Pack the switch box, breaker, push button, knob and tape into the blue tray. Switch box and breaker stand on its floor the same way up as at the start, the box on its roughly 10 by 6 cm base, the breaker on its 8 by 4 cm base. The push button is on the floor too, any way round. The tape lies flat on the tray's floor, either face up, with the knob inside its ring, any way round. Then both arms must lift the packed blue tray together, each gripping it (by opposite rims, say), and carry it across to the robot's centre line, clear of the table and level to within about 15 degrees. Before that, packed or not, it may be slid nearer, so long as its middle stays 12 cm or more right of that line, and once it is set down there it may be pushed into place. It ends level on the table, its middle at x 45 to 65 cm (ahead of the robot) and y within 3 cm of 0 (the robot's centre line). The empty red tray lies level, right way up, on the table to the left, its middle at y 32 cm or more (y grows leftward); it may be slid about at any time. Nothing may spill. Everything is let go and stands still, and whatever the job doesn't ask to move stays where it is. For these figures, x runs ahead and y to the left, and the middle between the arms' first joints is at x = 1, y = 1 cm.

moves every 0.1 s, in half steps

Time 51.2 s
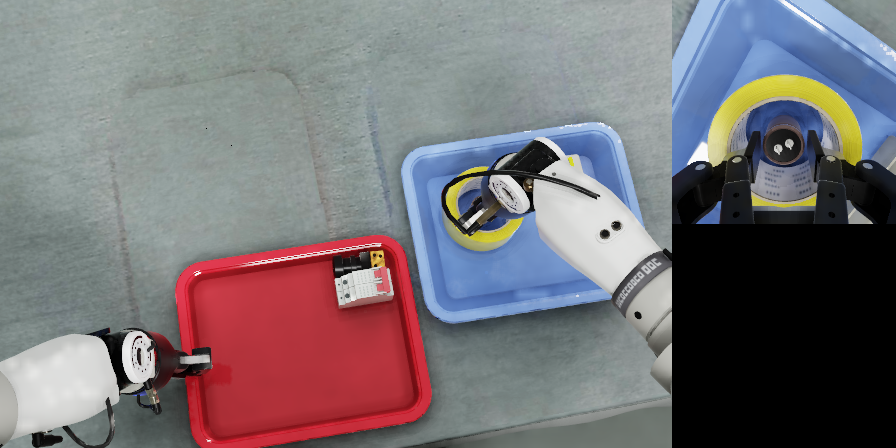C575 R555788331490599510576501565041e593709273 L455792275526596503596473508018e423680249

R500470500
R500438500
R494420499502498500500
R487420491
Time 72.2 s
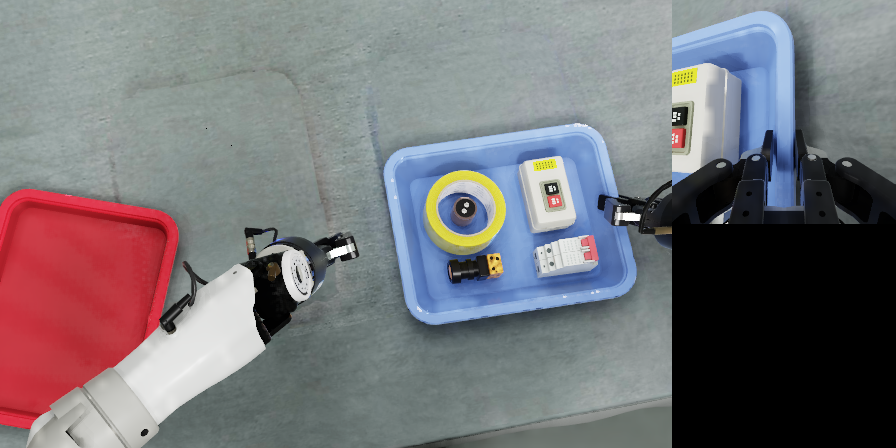C575 R598789334460580544592538514020e619695268 L502777316526586543408536484041e444713247

R443496497502502502490
R440496497
R438496496
R435496498
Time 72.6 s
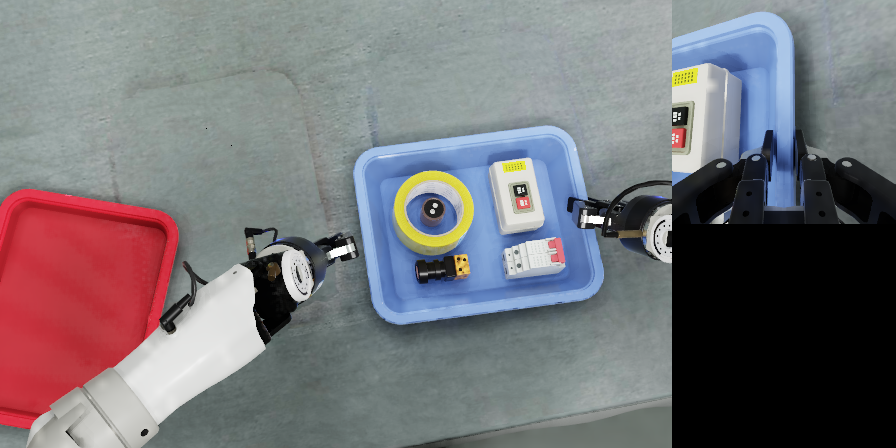C575 R587789334461580545592538513020e618694269 L502777316526586543408536484041e444713247

R433496497
R441496499e491508502
R445496500500496502490e492510500
R460498496
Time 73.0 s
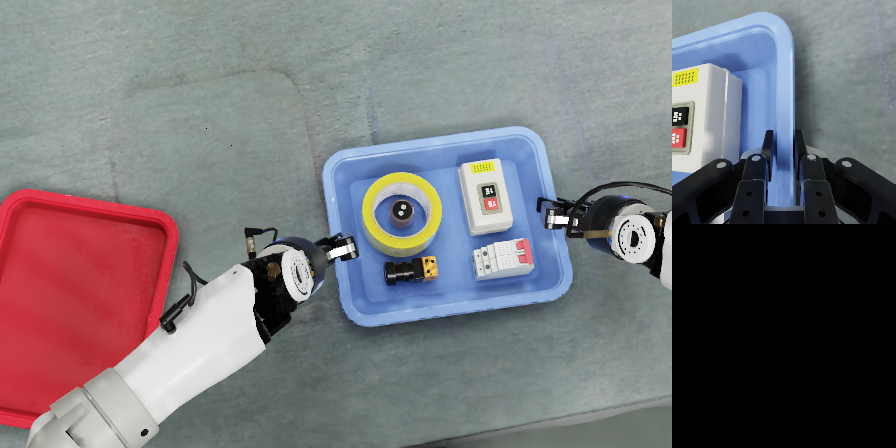C575 R577789333460580545592538514020e616695270 L502777316526586543408536484041e444713247

R470498496
R482498499
R489498502
R494498501
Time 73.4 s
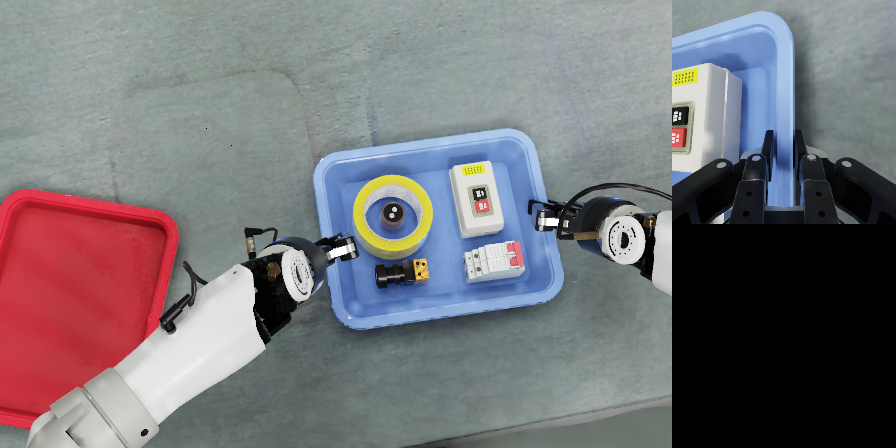C575 R574789333460580544591538514020e616695270 L502777316526586543408536484041e444713247

R494496501
R494496501
R496498501
R498498502
R498498502
R498498502
hold
L500514512500506500505
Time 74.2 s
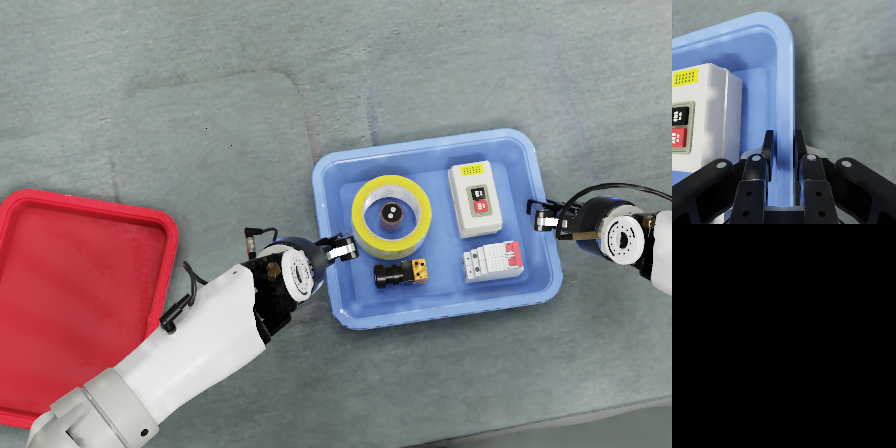C575 R574789333460580544591538514020e616695270 L502778317527586543408536484042e445713247

L499530524500510500505
L500532522
L504528513
L507528507
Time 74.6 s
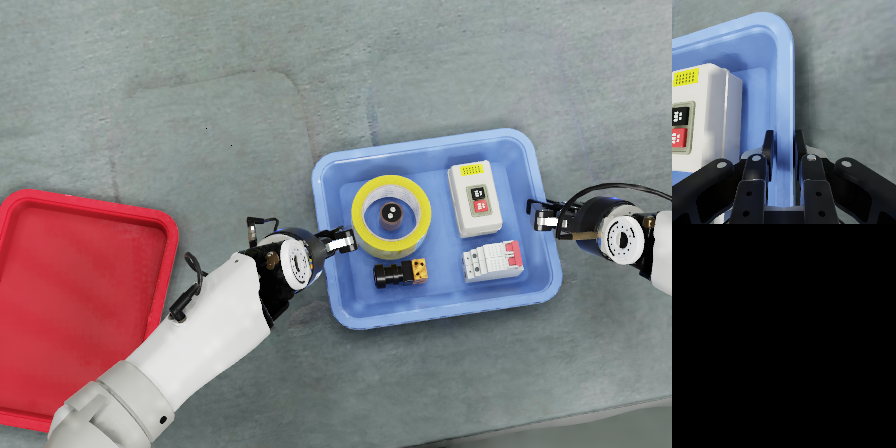C575 R574789333460580544591538514020e616695270 L502784320528586542408536487045e449713249

L505530505
L505530505
L505530505
L506518503
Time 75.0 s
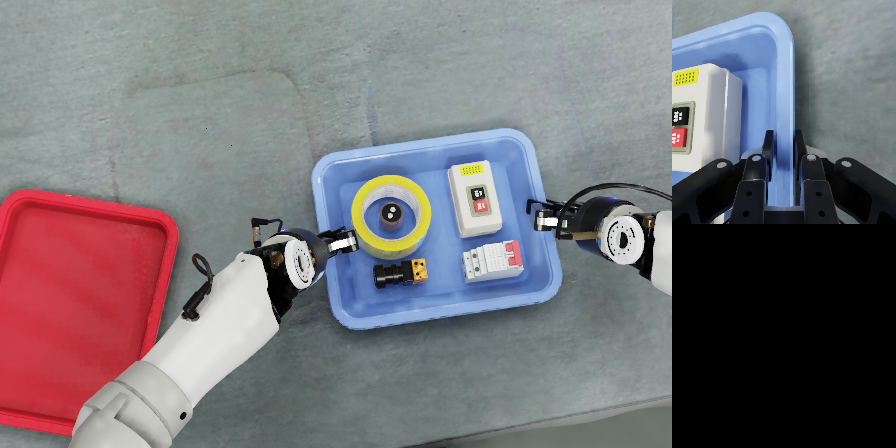C575 R574789333460580544591538514020e616695270 L503789322528586542408536487045e454715249

L504504499
hold
hold
hold
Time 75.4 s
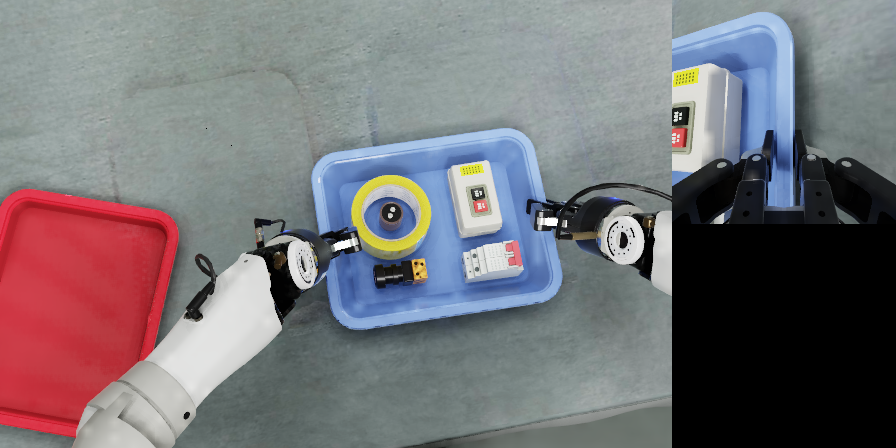C575 R574789333460580544591538514020e616695270 L504790321528586542408536487045e454715249

hold
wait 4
L498500500500500500460
L498500500500500500460
L500500500500500500468
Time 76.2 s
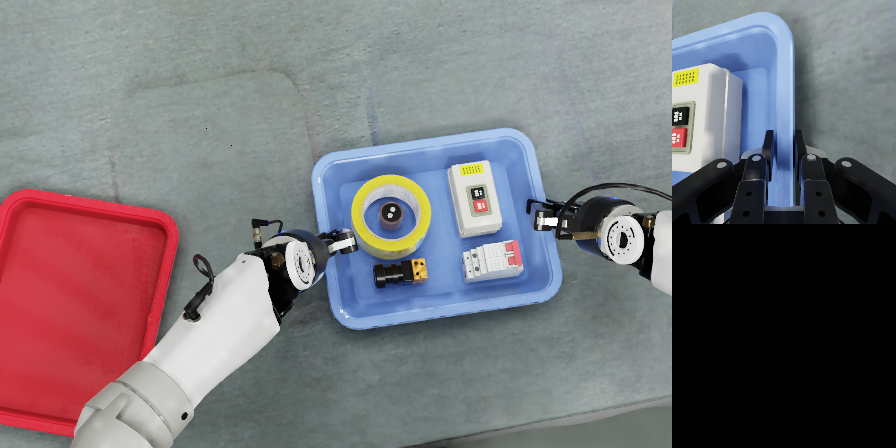C575 R574789333460580544591538514020e616695270 L503790321528586542407536487020e454715249

L506500501500500498480
L504500501500500498480
L504500499500500498480
R500482500 L504480499
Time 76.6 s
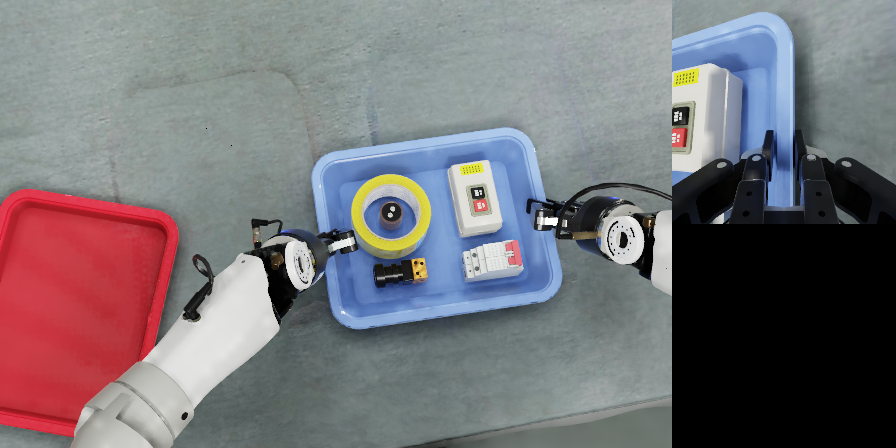C575 R574788333460580544591538514020e616694270 L503789321528586542408536487020e453715249

R500462500 L504458499
R495450503 L499446504
R491452502 L495446503
R472464499 L475458501
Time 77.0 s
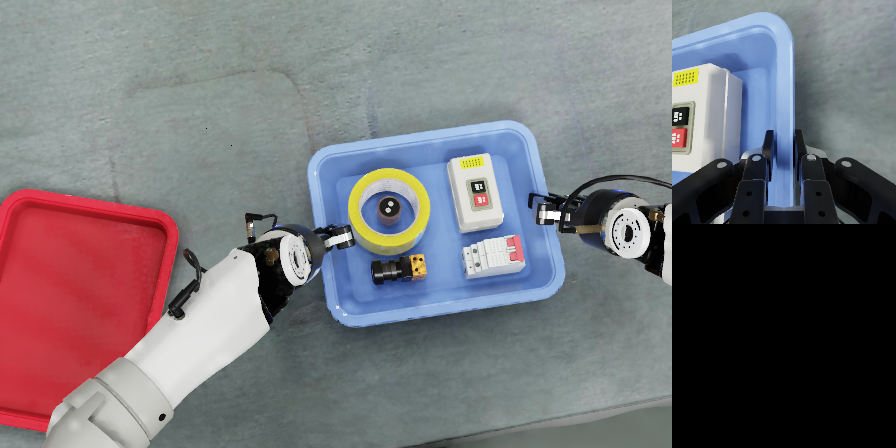C575 R572780332460580544591538514019e619689271 L501781321527587542408536487020e447712249

R454476497 L457468500
R438488496 L442482497
R429496497 L433490497
R425500496e471522511 L431494497
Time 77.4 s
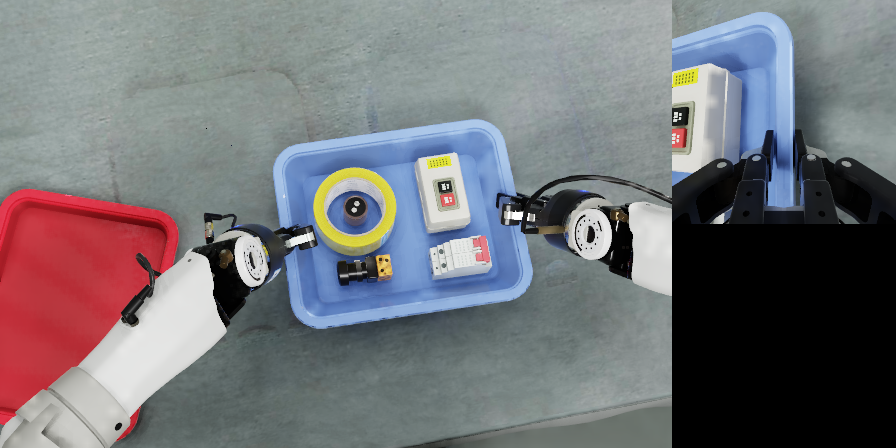C575 R559778332460580544591538514019e615689273 L488778320528586542408536487020e438709246

R428498494e470526508 L431494497
R428502492 L432496495
R426502492 L432496495
R434508493 L440504497e476502477
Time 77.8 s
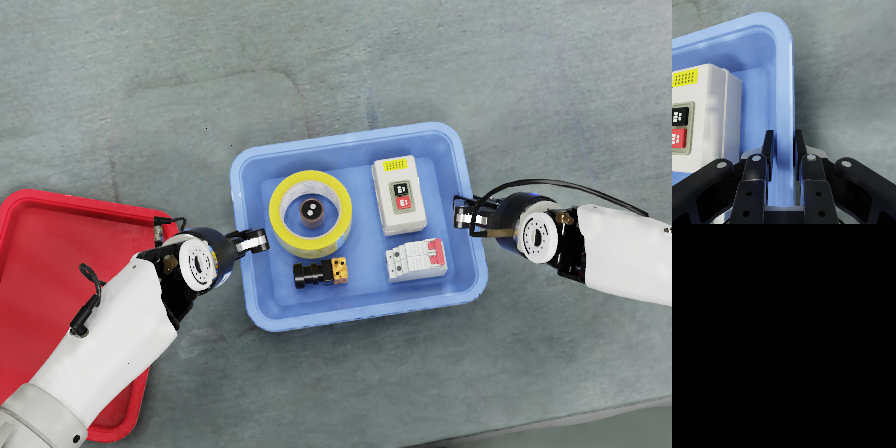C575 R545778331460580544591538514020e608693276 L474778319528586542408536487020e430708242

R444516493 L450512496e485508481
R465532493 L470528496
R480540496 L484536499
R493540497 L498534502
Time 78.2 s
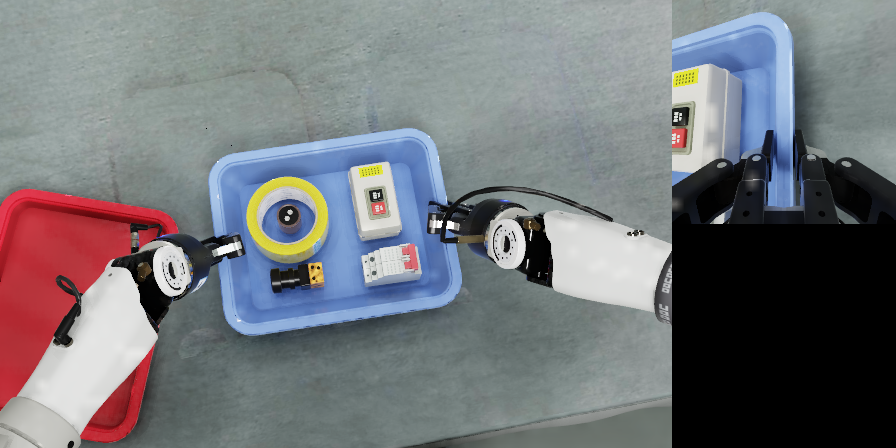C575 R538784330459580544591538514019e602698276 L467784318528586542408536487020e430710240

R498538498 L504532501
R500532498 L506526501
R501526496e494524491 L506520501
R501514496e500516492 L506510501
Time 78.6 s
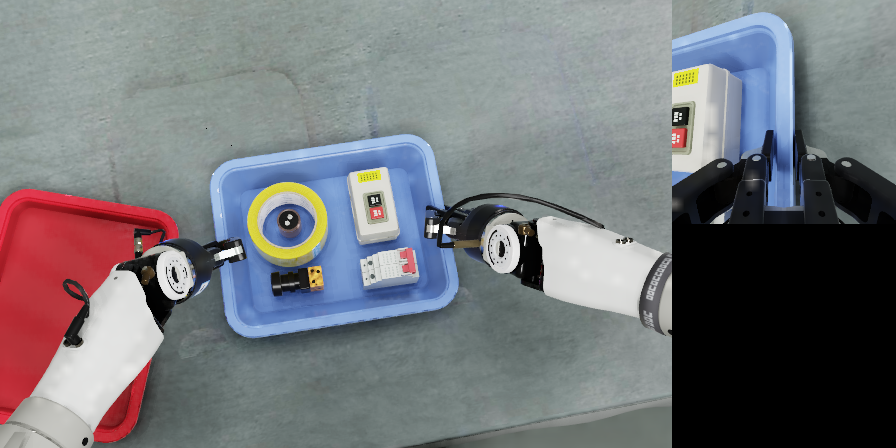C575 R538789330459580545591538514019e599702275 L467790318528586542408536487020e433712240

R501508496 L506502501
R501504496 L506500501
R501504496 L506500501
R501504496 L506500501
R501504496 L506500501
R501504496 L506500501
R501504496 L506500501
R501504496500500500528 L506500501500500500527
R501504496500500500528 L506500499500500500527
